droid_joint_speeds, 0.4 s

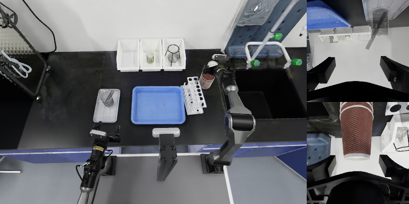R joints -5 102 -78 6 21 -5, 508 -338 222, 78 -5 -62, 8 100 1, 86. L joints -10 0 1 -3 17 5, 178 264 167, 96 -19 -22, 21 98 3, 86. Camera -144 33 1047, 46 -1 -89, -2 -100 0

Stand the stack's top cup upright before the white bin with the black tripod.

[0.00, 0.17, -0.11, 0.02, -0.06, -0.02, 0.00, 0.00, 0.00, 0.00, 0.00, 0.00, 0.00, 0.00]
